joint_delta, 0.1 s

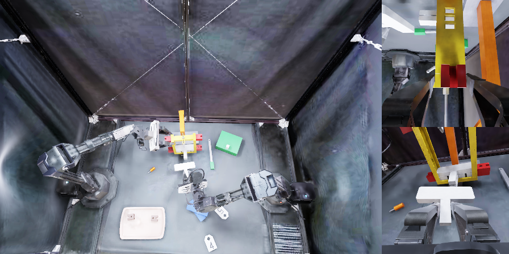R joints 14 27 17 103 -70 -33, 78 -3 80, 86 33 -39, 25 -94 -25, 18. L joints 43 -6 30 127 -36 73, 217 76 198, 7 -77 -64, 100 9 0, 42. Camera -241 -32 1236, 45 1 -89, 2 -100 0

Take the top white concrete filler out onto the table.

R517550474530504385482 L500500500500500500459
